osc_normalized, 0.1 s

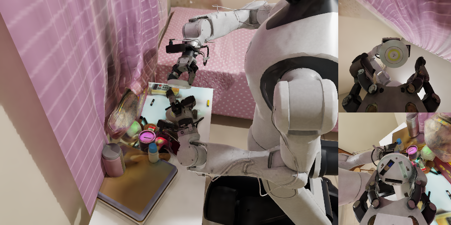R 351 -55 262, 7 89 -45, 89 -26 -38, 86. L 348 -26 239, 42 -80 42, 46 59 66, 112. Camera 174 754 936, 19 -68 -71, -97 -26 -1

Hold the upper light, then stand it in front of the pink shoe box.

[0.000, 0.000, 0.000, 0.000, 0.000, 0.000, -0.17, 0.008, -0.048, 0.046, 0.000, 0.000, 0.000, -0.86]
